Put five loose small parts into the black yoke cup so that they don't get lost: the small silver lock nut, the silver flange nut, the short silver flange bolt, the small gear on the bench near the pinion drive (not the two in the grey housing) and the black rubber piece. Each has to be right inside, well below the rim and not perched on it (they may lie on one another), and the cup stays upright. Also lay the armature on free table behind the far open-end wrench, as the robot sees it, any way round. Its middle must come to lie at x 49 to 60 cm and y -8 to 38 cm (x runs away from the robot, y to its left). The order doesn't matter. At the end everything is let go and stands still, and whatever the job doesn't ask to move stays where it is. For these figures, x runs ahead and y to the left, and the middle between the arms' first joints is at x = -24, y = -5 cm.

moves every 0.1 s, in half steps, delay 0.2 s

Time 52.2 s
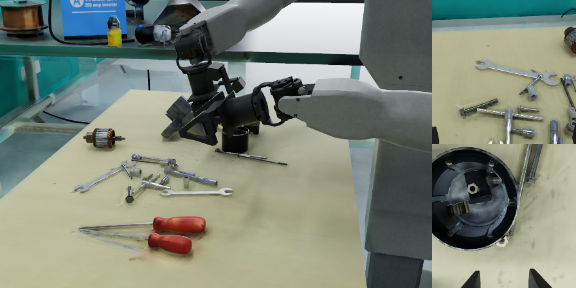C523 R496619559529595496484501401032e556541637 L484593500411535529530498595089e638584460

R506518495e495498497
R508520496e498498499
R504514498
R500506497
R501508496
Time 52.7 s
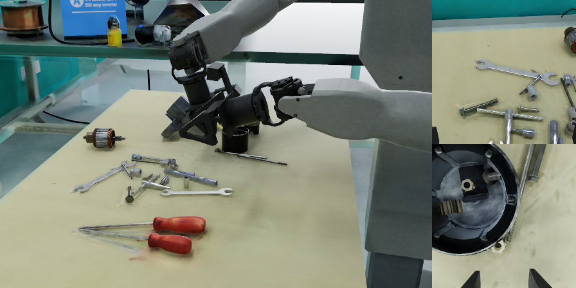C523 R497624559532595497486502401032e554541634 L484593500411535529530498595089e638584460

R502512497
R505514496
R505512493
R503506495
R501502496
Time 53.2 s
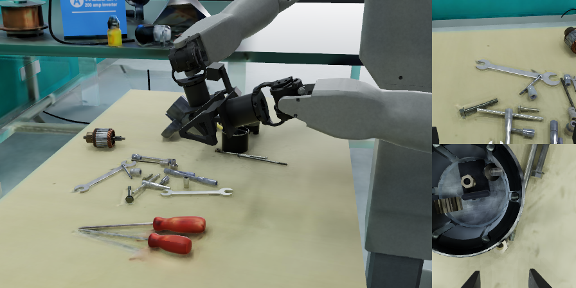C523 R497626559531595497486501401032e554542634 L484593500411535529530498595089e638584460

R499500494
R499500494
R499500494
R501500496
R501500496
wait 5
R506516499
R511532498
R514534498
